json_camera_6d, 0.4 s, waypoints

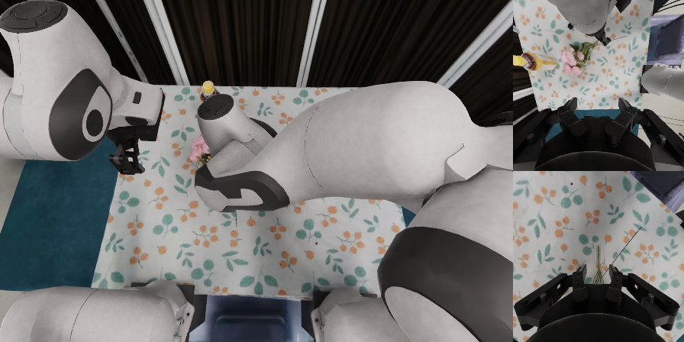R -40 41 797, 11 48 87, -79 57 -22, 47. L -242 -45 610, 0 38 92, -6 92 -38, 85. Camera 860, 0 -36 -93
{"right": {"position": [-0.040, 0.041, 0.797], "rotation": [0.602, 0.665, -0.442, -0.792, 0.570, -0.220], "gripper": 0.047}, "left": {"position": [-0.242, -0.045, 0.610], "rotation": [0.998, 0.052, -0.019, -0.056, 0.923, -0.381], "gripper": 0.085}}

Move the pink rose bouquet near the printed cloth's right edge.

{"right": {"position": [-0.041, 0.068, 0.866], "rotation": [0.615, 0.650, -0.446, -0.781, 0.582, -0.228], "gripper": 0.047}, "left": {"position": [-0.242, -0.045, 0.610], "rotation": [0.998, 0.052, -0.019, -0.056, 0.923, -0.381], "gripper": 0.085}}
